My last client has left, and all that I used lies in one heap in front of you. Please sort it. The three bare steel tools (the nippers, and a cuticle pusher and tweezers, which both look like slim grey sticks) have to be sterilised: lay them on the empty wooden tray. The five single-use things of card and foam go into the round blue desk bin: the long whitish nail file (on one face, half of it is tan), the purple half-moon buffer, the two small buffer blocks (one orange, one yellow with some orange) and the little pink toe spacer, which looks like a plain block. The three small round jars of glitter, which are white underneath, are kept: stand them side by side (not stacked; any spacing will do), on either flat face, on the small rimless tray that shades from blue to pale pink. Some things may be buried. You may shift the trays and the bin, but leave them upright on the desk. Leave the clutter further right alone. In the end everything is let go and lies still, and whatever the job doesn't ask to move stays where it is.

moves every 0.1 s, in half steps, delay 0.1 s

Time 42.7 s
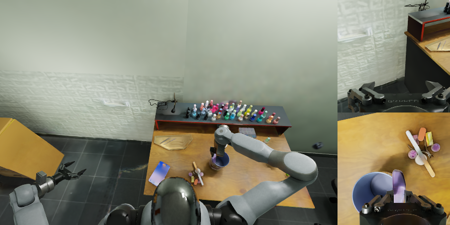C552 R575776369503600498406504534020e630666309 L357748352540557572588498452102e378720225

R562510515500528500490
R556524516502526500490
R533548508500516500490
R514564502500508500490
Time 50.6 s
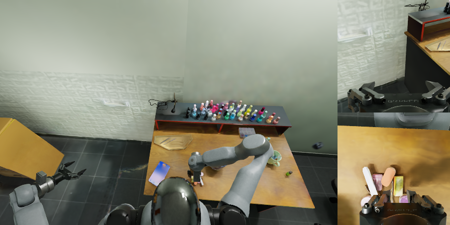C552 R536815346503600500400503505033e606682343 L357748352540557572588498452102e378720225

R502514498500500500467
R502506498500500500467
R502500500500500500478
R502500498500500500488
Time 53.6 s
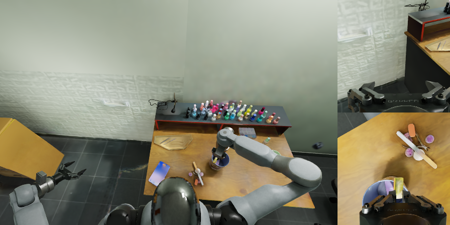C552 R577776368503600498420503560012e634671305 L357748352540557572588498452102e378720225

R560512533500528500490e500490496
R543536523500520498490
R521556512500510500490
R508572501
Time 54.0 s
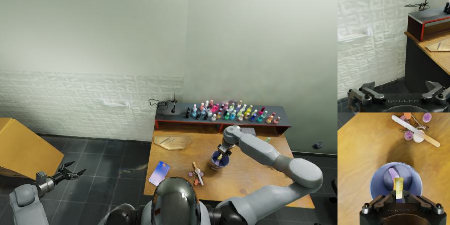C552 R585782373502600498429503570012e634671306 L357748352540557572588498452102e378720225

R504572500
R502572496
R504570496
R504544498
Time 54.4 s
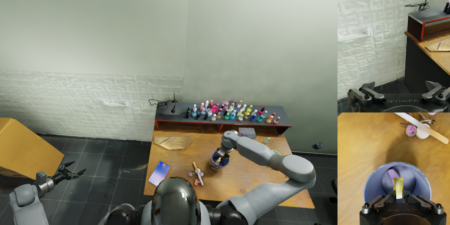C552 R585796373501600498429503570012e633675310 L357748352540557572588498452102e378720225

R502536498
R500538504
R502542498
R502530500
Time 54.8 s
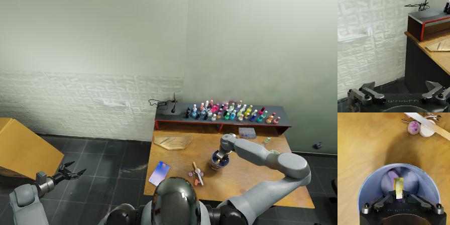C552 R585804372502600497429503570012e632677314 L357748352540557572588498452102e378720225

R502522500
R502520502
R502520502
R502516502
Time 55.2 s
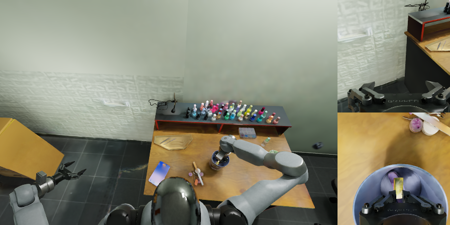C552 R585808372502600497429503570012e631679316 L357748352540557572588498452102e378720225

R502514502
R502512500
R500512500
R500512502
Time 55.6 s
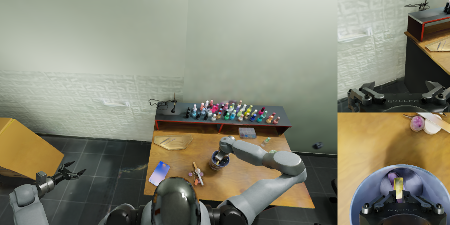C552 R585810372502600497429503571012e631680317 L357748352540557572588498452102e378720225

R502510502
R502504502500500498522
R500502502500500498522
R500500502500500500518
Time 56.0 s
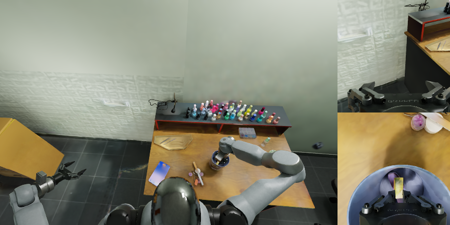C552 R586812372502600497429504570028e630680317 L357748352540557572588498452102e378720225

R500500500500500500505e504506496
hold
hold
hold
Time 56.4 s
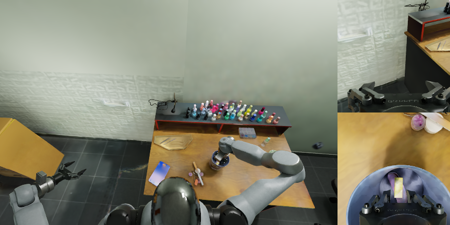C552 R586812372502600497429504570032e631680317 L357748352540557572588498452102e378720225

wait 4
R502472500
R500444500
R497410506
R496390504
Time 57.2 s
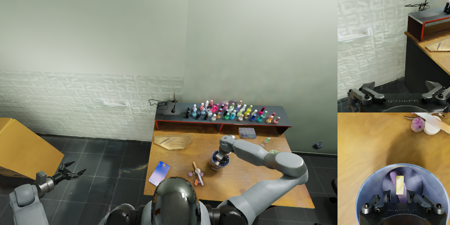C552 R586802372503600496429505571032e632677313 L357748352540557572588498452102e378720225

R497380506
R495380507
R479406494504496502500
R464432484504492502500
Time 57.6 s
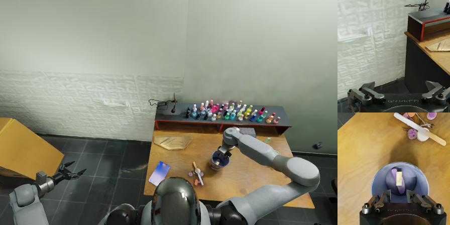C552 R586782372503600496429504570032e634673306 L357748352540557572588498452102e378720225

R452470465500486500500
R445492462500484500500
R443504456500484500500
R443504456500484500500
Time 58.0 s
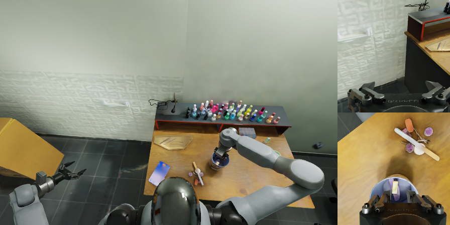C552 R575777364502600497423504564032e634670304 L357748352540557572588498452102e378720225

R443512456500484500500e482476518
R443518458500484500500e479476525
R451526457500484498500
R451534459500484500500
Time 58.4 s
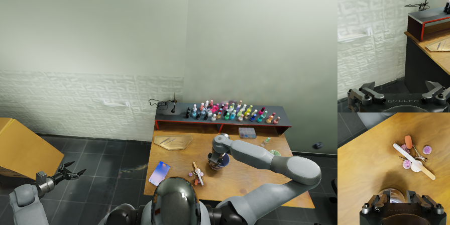C552 R565780356503600498417503556032e631667308 L357748352540557572588498452102e378720225

R453542459498486500500
R457546463498486500500
R460548464498486498500
R460548464498488498500
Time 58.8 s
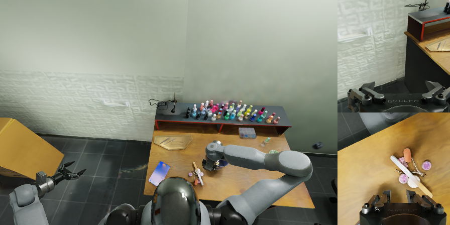C552 R556789350503600499412503548032e627668316 L357748352540557572588498452102e378720225

R458550465500488500500
R460548464498488500500
R475530473498492500500
R480526480500494500500
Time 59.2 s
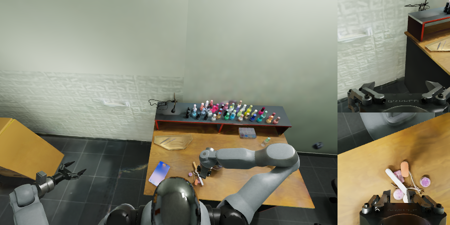C552 R549797344503600498409503542032e621670326 L357748352540557572588498452102e378720225

R478528480500494500500
R475528477498492500500
R482518486498494500500
R487516489
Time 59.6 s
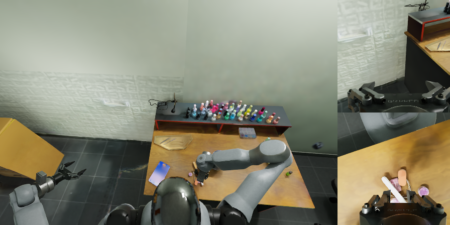C552 R545802340503600498408503539032e617672331 L357748352540557572588498452102e378720225

R487514491500496500500
R489514491
R489510493
R491510493500496500500
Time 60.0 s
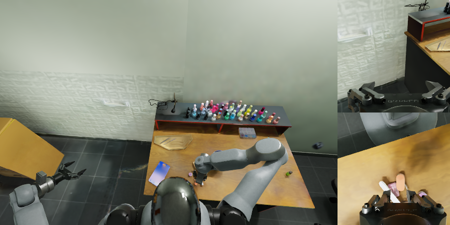C552 R543805339503600498407504538032e615674333 L357748352540557572588498452102e378720225

R491508493
R493508493
R491508493500496500500
R493506495
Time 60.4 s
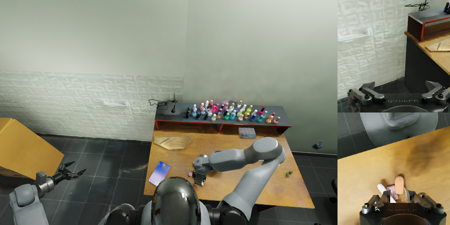C552 R542806338503600499407503536032e614675335 L357748352540557572588498452102e378720225

R496502496e500510502
Re504508500
hold
hold
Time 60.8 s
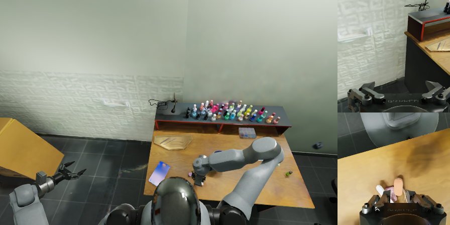C552 R542807338503600499406503535032e614676336 L357748352540557572588498452102e378720225

hold
R497516494
R495530489
R497540488
R499542494
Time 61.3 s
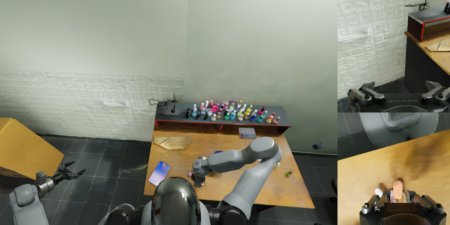C552 R541811336503600499406503535032e612679338 L357748352540557572588498452102e378720225

R502534498
R502526498
R500514502500500500468
R500506502500500500468
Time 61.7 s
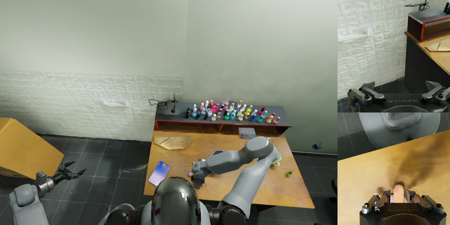C552 R541816336503600499406503535022e611682340 L357748352540557572588498452102e378720225

R500502502500498500478
R500502500500498500480
R500502500500500498480
R500500500500500500480
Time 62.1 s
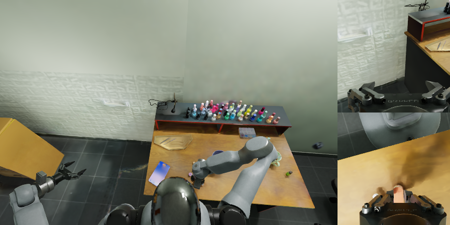C552 R541816336503600499406503535021e611682340 L357748352540557572588498452102e378720225

R500472500
R500446500
R498430504
R498428502
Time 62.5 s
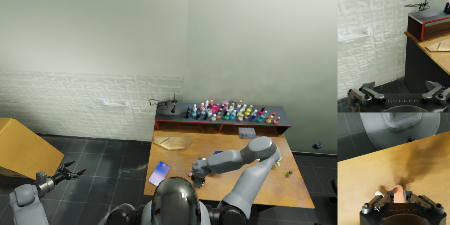C552 R541808336503600498406504535021e613678337 L357748352540557572588498452102e378720225

R498454502
R496482502
hold
hold
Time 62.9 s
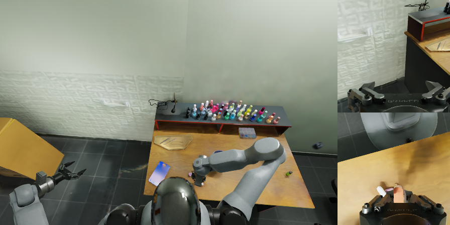C552 R541803336503600499406503535021e615674333 L357748352540557572588498452102e378720225

hold
R513480511500510500490
R529464523500520500490
R543444539502532500490
R550432547502538500490
R553426554502540500490
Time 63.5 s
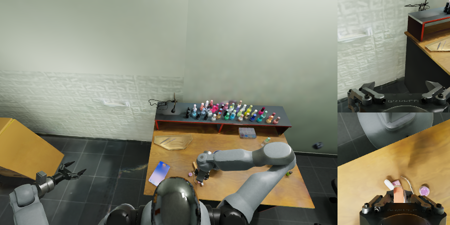C552 R547795340503600497413504550021e622671325 L357748352540557572588498452102e378720225

R553426556502540502490
R551434554504542502490
R550444550504542500490
R546460545502540500490
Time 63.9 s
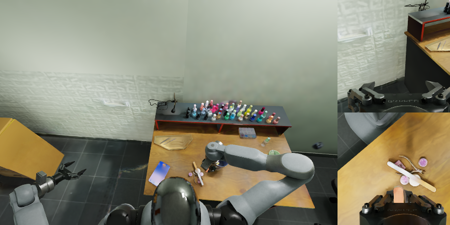C552 R559780351503600496434504575021e631669311 L357748352540557572588498452102e378720225

R543470543502540502490
R541484538502542500490
R540494534500542500490
R538498530500540500490
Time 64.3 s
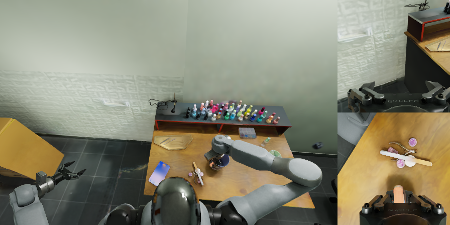C552 R566776358501600497455504589021e633670306 L357748352540557572588498452102e378720225

R540498532500542500490
R538498532500540500490e499490492
R540498534500540500490e497486494
R542496533502540498490
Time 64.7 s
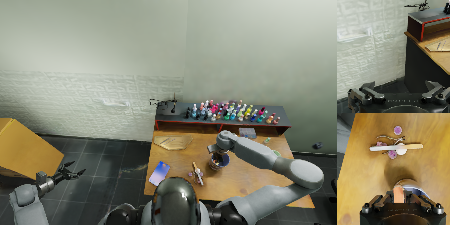C552 R574776365500600496486504599021e634670304 L357748352540557572588498452102e378720225

R540496534502542500490
R540498532500542500490
R540500532500540500490e486468504
R531520527500532500490e474452515
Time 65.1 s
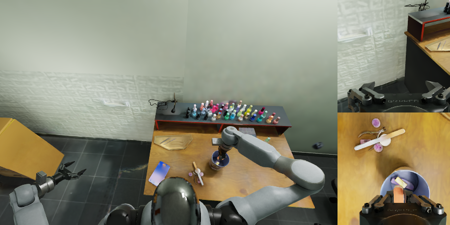C552 R581776371497600496515504599021e634669304 L357748352540557572588498452102e378720225

R535538524502524496490
R523558509500514496490
R510570501e482496536
R501574494e479498541
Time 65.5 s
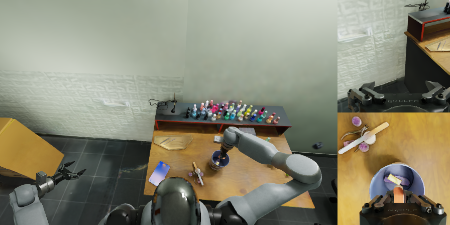C552 R585786375498600498526503596020e630665308 L357748352540557572588498452102e378720225

R505572495
R504546496
R502540496e479492529
R500540504e472486534
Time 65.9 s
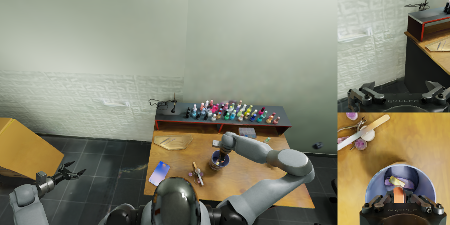C552 R585796374498600497526503596020e628666314 L357748352540557572588498452102e378720225

R508542497
R506530497
R502524498e477488523
R500522502e471480528
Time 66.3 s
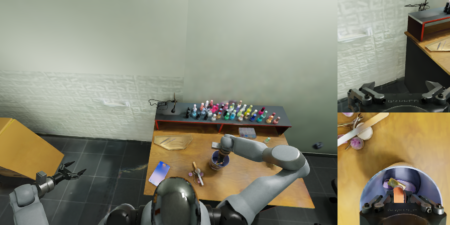C552 R585802374498600497526504596020e624666318 L357748352540557572588498452102e378720225

R508518501
R506516501
R502514498e478488519
R500514500e471482524
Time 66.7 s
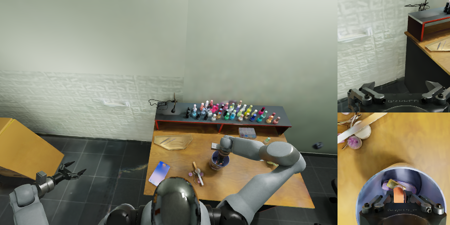C552 R585806374498600497526504596020e621664322 L357748352540557572588498452102e378720225

R506510501
R506512501
R502510500
R500506500500500500518e480488514
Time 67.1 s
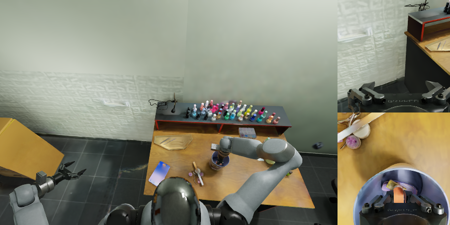C552 R586808374499600497526504596020e617662325 L357748352540557572588498452102e378720225

R500502502500500500518e479484513
R506498501500498498516
R504498502500500500505
hold
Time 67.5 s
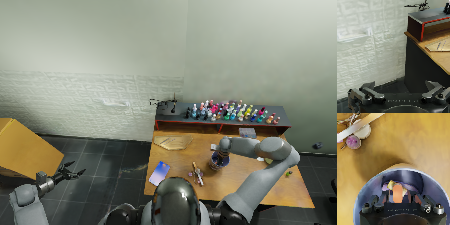C552 R585809374499600496526504596037e615661326 L357748352540557572588498452102e378720225

hold
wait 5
R500472500
R500442500
R498408502
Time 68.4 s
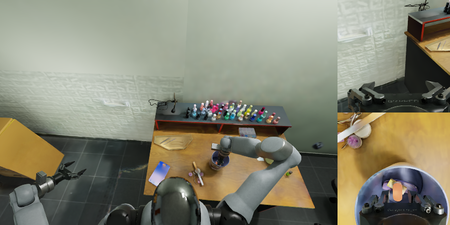C552 R586803374498600496526504596037e615656323 L357748352540557572588498452102e378720225

R500390500e480422448
R496380502e471416445
R496380502502502498500
R474424501502520498490
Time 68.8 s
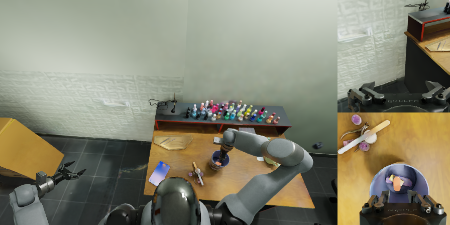C552 R585780374498600496527504596037e611644315 L357748352540557572588498452102e378720225

R456468499502534498490
R443496491500536500492e462478517
R443502491500536500500e452476524
R452504489498536496500
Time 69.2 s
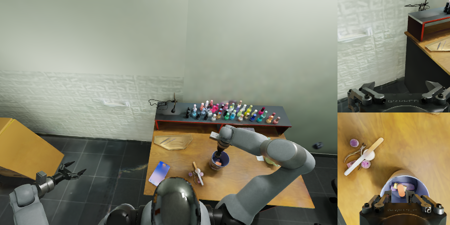C552 R575776374497600498553503585028e606638314 L357748352540557572588498452102e378720225

R448506490498536498500
R445510492498534500500e429472529
R449512492498534498500e421472529
R455528491500534496500
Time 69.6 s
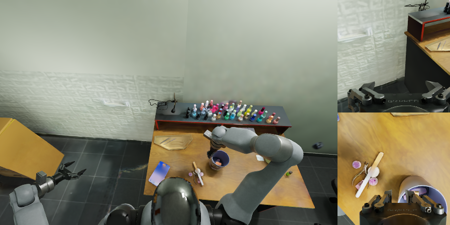C552 R564777374496600498575504566027e595635320 L357748352540557572588498452102e378720225

R454542489500534496500
R458554485498528498500e425506549
R462560488498524498500e432514552
R473566489498522496500
